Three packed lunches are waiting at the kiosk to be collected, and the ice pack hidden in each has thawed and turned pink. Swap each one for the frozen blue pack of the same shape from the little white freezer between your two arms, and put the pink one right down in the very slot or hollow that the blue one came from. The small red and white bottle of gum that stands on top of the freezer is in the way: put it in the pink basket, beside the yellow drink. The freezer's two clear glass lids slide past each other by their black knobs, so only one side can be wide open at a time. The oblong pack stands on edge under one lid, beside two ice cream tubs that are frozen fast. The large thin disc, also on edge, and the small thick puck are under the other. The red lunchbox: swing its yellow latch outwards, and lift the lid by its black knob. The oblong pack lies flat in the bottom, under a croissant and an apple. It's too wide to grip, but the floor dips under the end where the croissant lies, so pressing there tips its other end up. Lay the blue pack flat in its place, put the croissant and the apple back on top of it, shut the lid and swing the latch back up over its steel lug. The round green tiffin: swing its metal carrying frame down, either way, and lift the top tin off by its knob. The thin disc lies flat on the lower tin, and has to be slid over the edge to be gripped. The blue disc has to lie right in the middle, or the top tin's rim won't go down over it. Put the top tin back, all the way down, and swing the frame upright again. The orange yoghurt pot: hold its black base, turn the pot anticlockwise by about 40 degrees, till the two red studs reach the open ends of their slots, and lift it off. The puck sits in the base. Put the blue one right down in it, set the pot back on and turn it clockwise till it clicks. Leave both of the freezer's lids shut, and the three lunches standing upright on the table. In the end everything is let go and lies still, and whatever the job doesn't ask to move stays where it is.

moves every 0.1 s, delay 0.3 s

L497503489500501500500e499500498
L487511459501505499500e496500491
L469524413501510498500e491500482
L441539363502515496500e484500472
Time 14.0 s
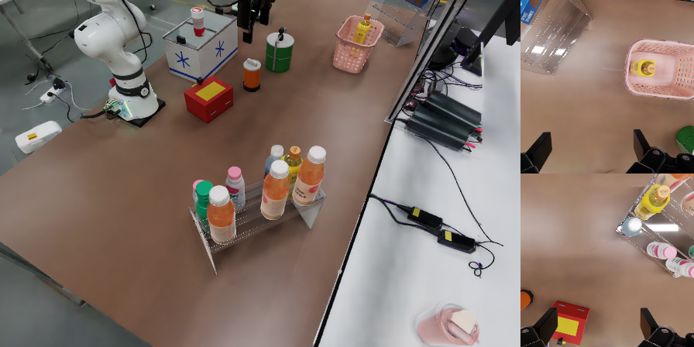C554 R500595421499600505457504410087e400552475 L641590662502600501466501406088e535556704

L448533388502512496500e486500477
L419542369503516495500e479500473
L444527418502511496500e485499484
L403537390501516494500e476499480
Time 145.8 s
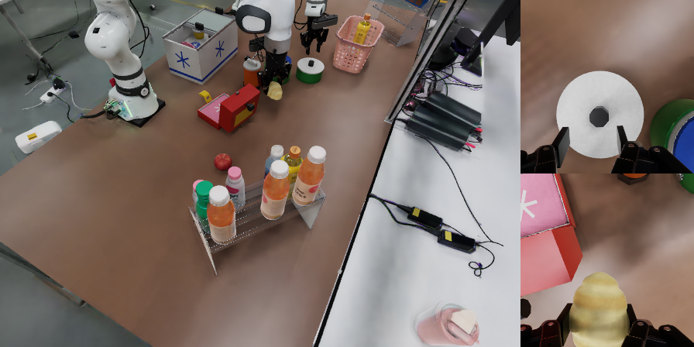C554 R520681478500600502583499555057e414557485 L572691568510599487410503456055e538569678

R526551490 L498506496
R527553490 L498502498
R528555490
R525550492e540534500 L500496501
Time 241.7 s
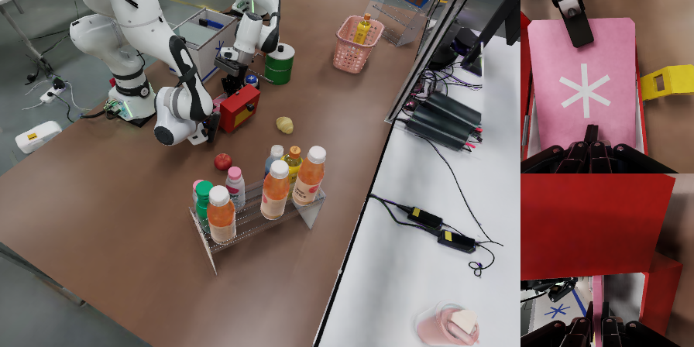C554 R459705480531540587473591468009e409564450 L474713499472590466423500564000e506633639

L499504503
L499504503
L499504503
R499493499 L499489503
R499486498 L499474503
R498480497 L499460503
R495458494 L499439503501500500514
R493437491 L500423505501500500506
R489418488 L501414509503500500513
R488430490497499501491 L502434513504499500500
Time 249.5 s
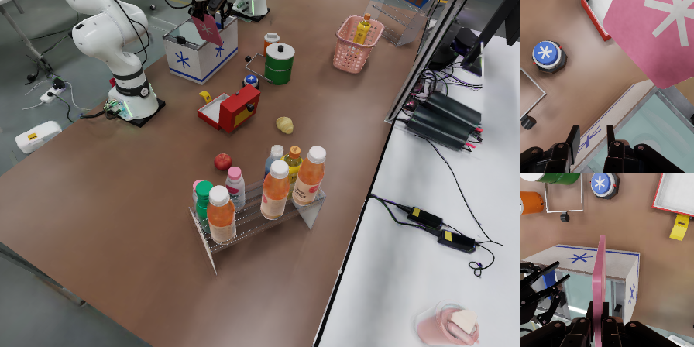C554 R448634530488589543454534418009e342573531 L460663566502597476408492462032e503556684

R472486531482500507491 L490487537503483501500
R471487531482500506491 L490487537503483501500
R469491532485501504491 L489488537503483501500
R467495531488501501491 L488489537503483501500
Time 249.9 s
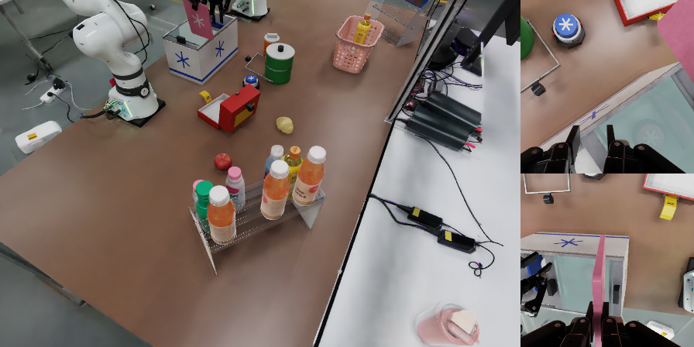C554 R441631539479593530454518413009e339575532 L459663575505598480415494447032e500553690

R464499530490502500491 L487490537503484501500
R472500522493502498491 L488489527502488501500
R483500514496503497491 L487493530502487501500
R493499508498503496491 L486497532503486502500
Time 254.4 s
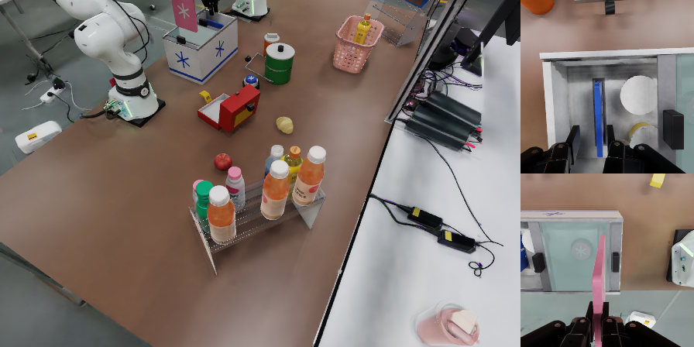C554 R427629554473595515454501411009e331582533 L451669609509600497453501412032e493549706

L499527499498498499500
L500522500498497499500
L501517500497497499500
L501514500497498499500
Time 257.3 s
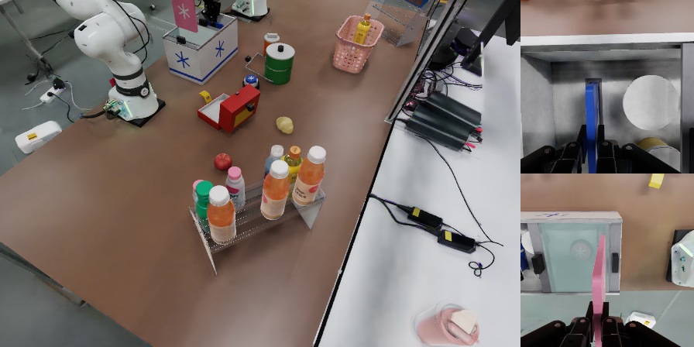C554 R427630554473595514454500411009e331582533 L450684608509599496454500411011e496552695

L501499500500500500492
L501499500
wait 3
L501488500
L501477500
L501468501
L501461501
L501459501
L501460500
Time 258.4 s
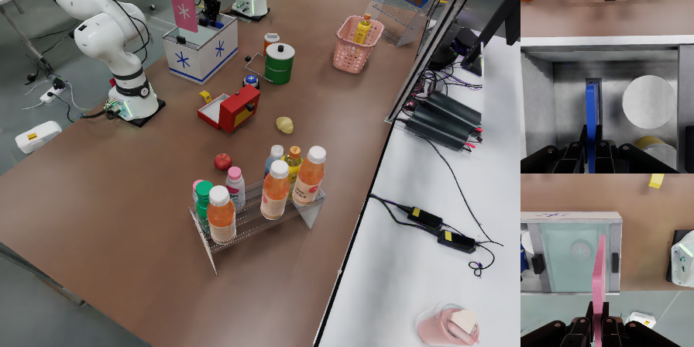C554 R427630554473595514454500411009e331582533 L450681608509599495456500410009e495551698

L500462500
L500463500
L499464500502502501492
L499464500502502501492
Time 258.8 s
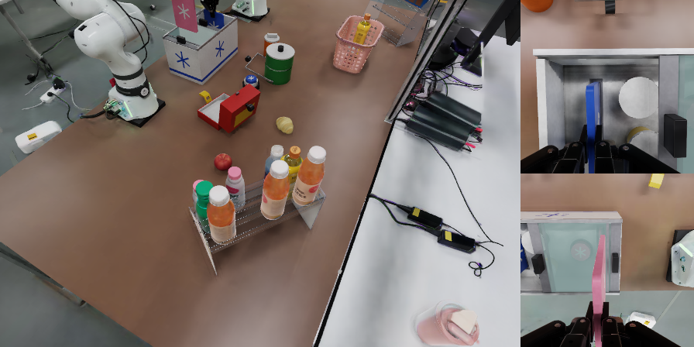C554 R427630554473595514454500411009e331582533 L450669608510599494456499410009e493549707

L500459500502503501492
L500455499502503502492
L501454499501502502492
L501452498501502502492
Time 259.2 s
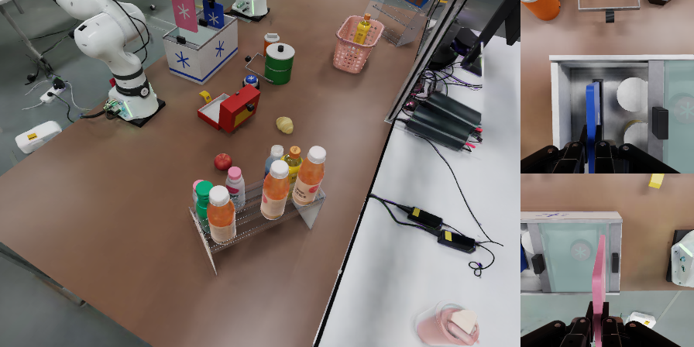C554 R427630554473595514454500411009e331582533 L450659608511599495456500410009e492549713

L501451499501502502492
L500450499502503502492
L500462498502503503492
L503471495501503503492
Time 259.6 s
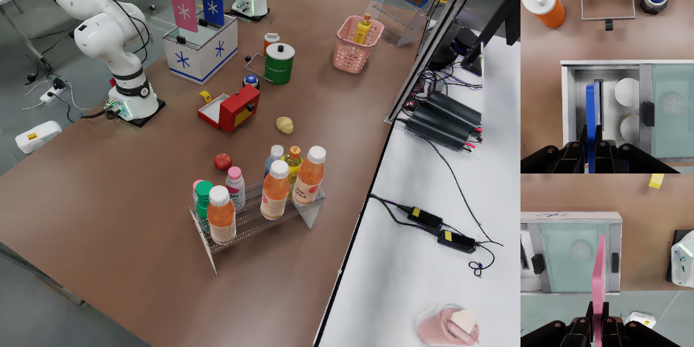C554 R427630554473595514454500411009e331582533 L450645609512599494456500410009e490549718

L507479492501503504492
L518487483499503505492
L527491475497504507492
L534494468495504508492
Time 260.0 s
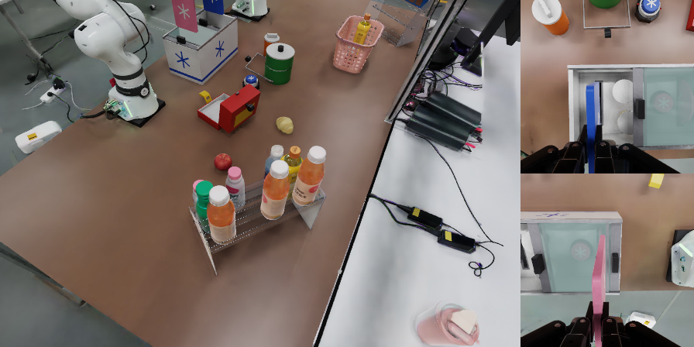C554 R427630554473595514454500411009e331582533 L451634608512599493456499410009e490549722

L527498474495504507492
L528502473494504506492
L527505472493504507492
L531506467492504507492
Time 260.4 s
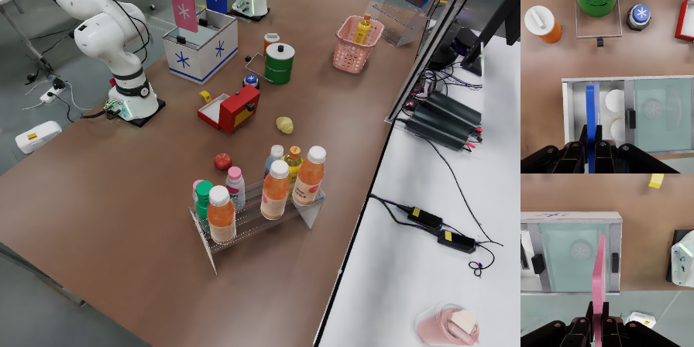C554 R427630554473595514454500411009e331582533 L458631601507599489455493411009e491548722

L527506474494503506492
L528506472494503506492
L527507468493504507492
L530508462492505508492
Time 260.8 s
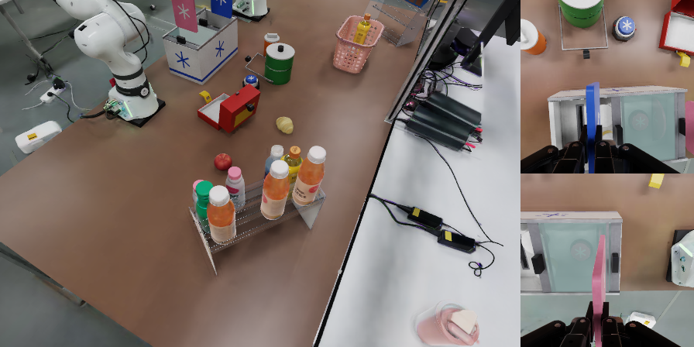C554 R427630554473595514454500411009e331582533 L466631593502598482453485413009e493548721

L525509469494504506492
L523515465494504506492
L519520460493504507492
L518524453492505508492
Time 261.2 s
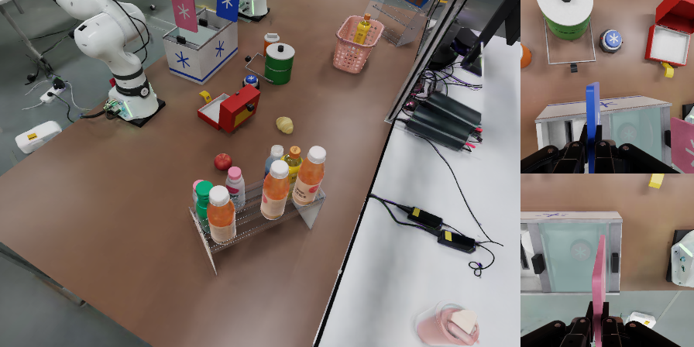C554 R427630554473595514454500411009e331582533 L474630585497596474453476415009e494548720

L516523462494504507492
L515528461495504507492
L513531459494504507492
L513534455493504507492
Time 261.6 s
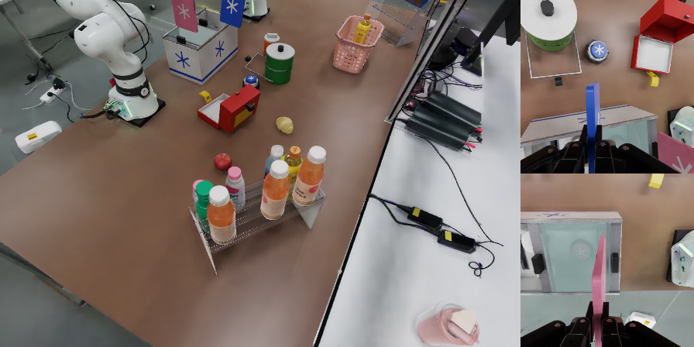C554 R427630554473595514454500411009e331582533 L479633577492594467452468418009e496548716

L511530463494503506492
L511532461494503506492
L511532458493503506492
L512533453492504506492
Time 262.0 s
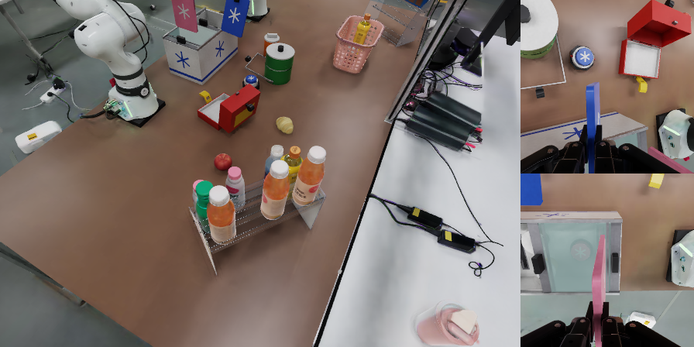C554 R427630554473595514454500411009e331582533 L482639568486591461452460422009e499549708

L511529459494503505492
R506498514 L509530457494503505492
R511497527 L507530453494503506492
R516496541 L506532449492503507492
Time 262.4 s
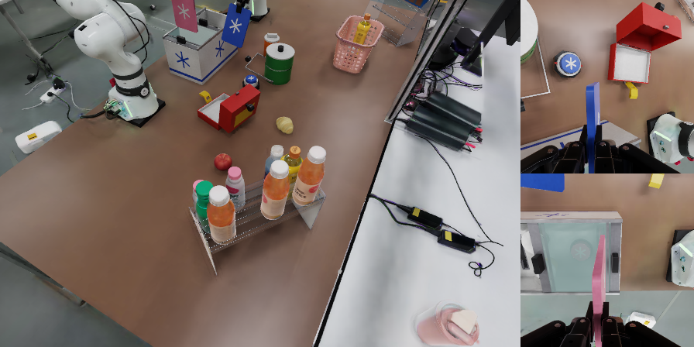C554 R427630554473595514454500411009e332582533 L485646558481587455453451426009e502551699

R515495540 L506530455494503506492
R518494545503502502491 L504532454493502506492
R521493547504502502491 L502532452493502506492
R523492551504503503491 L500533448491502506492
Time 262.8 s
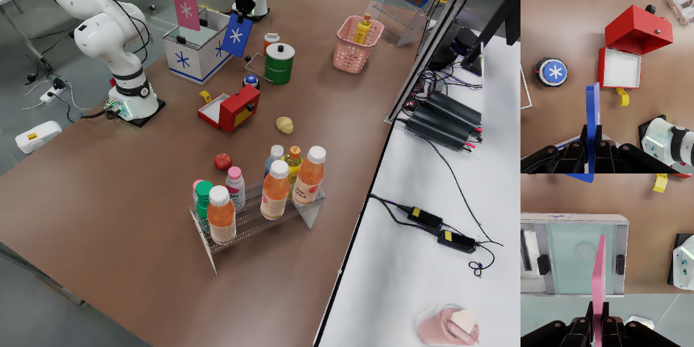C554 R429630559475596511456499410009e333581533 L486651550476584451454445430009e505553690

R519493544504503503491 L500530455493502505492
R519493545504503503491 L500531454493502506492
R519493547504503503491 L499532452492502506492
R521493552504503503491 L498533449491502507492
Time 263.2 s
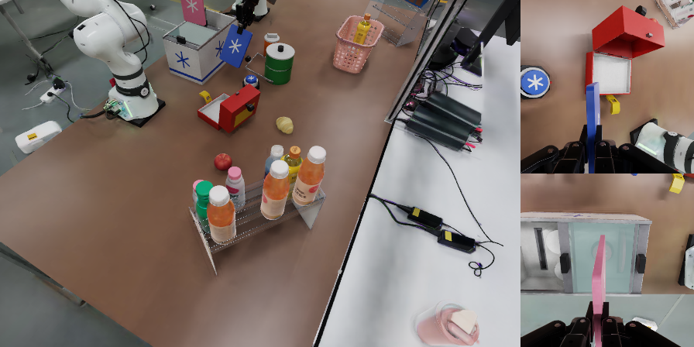C554 R434629571475596510456498410009e339578536 L485659539471579445455438435009e510559679

R517494545504503503491 L499530455493501506492
R518497545504502503491 L498532454493501506492
R518501546504503503491 L496532452492500506492
R520504551504503503491 L494532449491501507492
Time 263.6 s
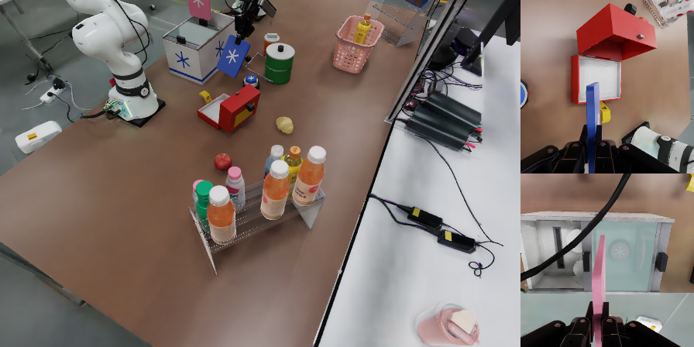C554 R439628581475596511456498410009e345576538 L483664530467574442456433440009e514566670

R516504543504503504491e531494509 L496529456492500506492
R516507542503503504491e531496510 L497532455492500507492
R516510542504503504491 L497534454492500506492
R516513546504503504491 L496536451491500507492
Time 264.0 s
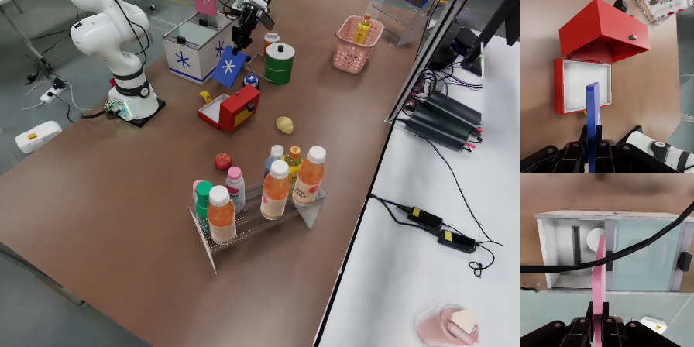C554 R444630592475596511456499410009e352575541 L480670520463569438457428445009e519576661

R513510537504503504491 L498532458493500505492
R509519527503503503491 L498536458493499505492
R506528518503503503491 L497539458493499505492
R503535514504503503491 L494541457492499504492
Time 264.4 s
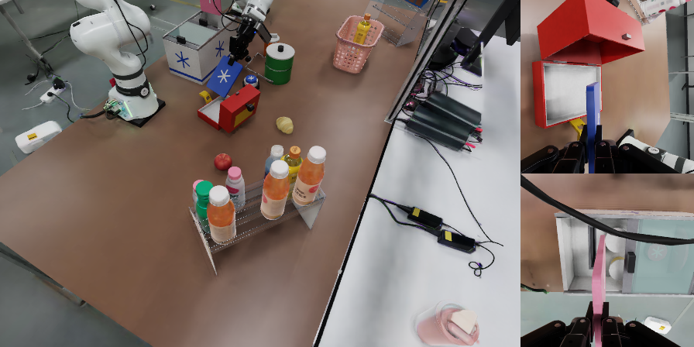C554 R448634603475596511457499410009e359575544 L476676510458563435460423451009e522588653

R503533510503504503491 L495538463493499503492
R503534506503504503491 L500531472495498502492
R504532503503504502491 L505524480496497501492
R505531503503503501491 L508516487497497501492
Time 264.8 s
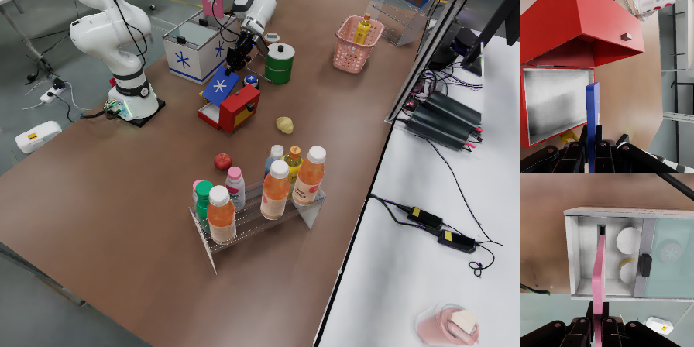C554 R449641608473596511457499410009e362576546 L472683501453557433463418456009e523601646

R505529502502503501491 L508512491497498500492
R506527501502502500491 L508513493
R506524501 L508514494
R507522501 L507515495
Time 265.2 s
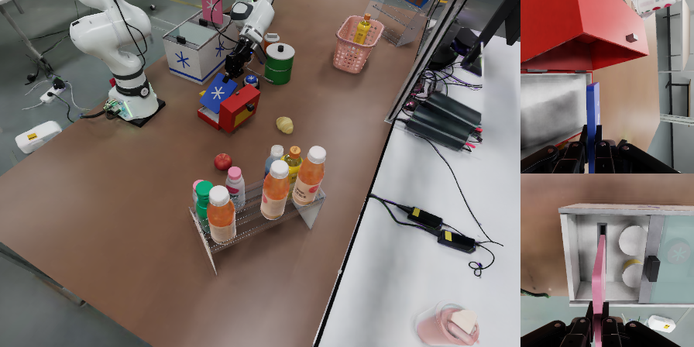C554 R449647609472595512456499410009e362577547 L472686497453556431465417457009e521607644

R507521500 L505513497
R507521500 L503507498
R508521500
R508519500 L499497500
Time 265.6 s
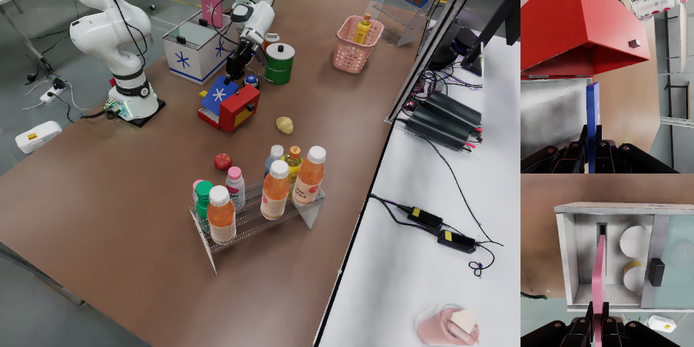C554 R448652609471595513456499410009e362578547 L473689496455555430465417458009e522610643

R508517500 L498495501
R508514500 L498497502
R508512500 L499499503
R508511500 L500500503
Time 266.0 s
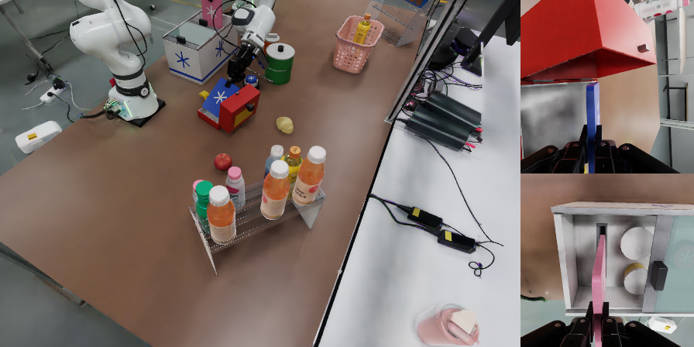C554 R448654609471595513456499410009e361578548 L474690495455554429466416458009e522612643

R508511500 L500500503
R508511499 L500500503
R506508499 L500500503
R503505500 L500500503
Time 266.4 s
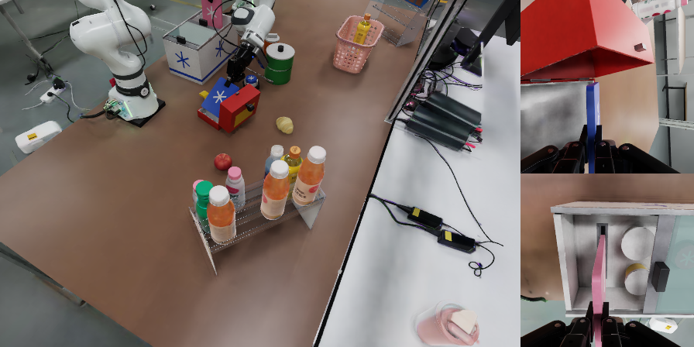C554 R448655609471595514456499410009e361579548 L474689495454554429466416458009e522612643

L500500503
R497497501 L500500503
R497495500 L500500503
R496494500 L500500503
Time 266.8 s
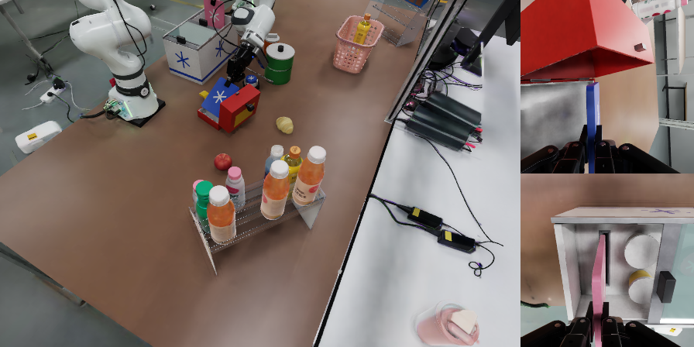C554 R451659609473595514454500411009e361582551 L474689495454554429466416458009e522612643

R496495500 L501501502
R495496501 L501501502
R496497501
R497498501
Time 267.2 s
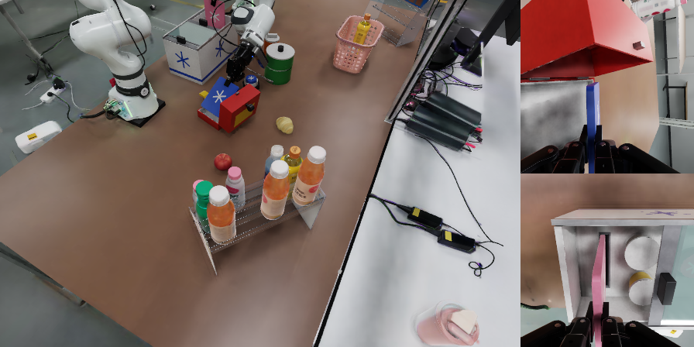C554 R451658608473595514454500411009e361583551 L473689496454554429465416459009e522612643

R498499501
hold
hold
hold
